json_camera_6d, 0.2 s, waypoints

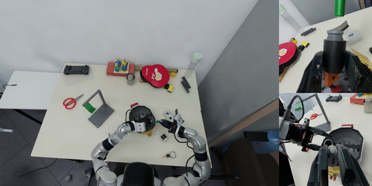R 128 165 846, -83 -32 46, 56 -45 69, 13. L 56 174 905, 88 -18 44, 19 98 1, 28. Camera 1061, 2 -49 -87
{"right": {"position": [0.128, 0.165, 0.846], "rotation": [0.015, -0.833, -0.552, 0.564, -0.449, 0.693], "gripper": 0.013}, "left": {"position": [0.056, 0.174, 0.905], "rotation": [0.439, -0.075, -0.895, 0.194, 0.981, 0.012], "gripper": 0.028}}

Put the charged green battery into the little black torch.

{"right": {"position": [0.123, 0.164, 0.846], "rotation": [0.023, -0.820, -0.572, 0.555, -0.465, 0.689], "gripper": 0.000}, "left": {"position": [0.056, 0.174, 0.906], "rotation": [0.439, -0.075, -0.895, 0.194, 0.981, 0.013], "gripper": 0.014}}
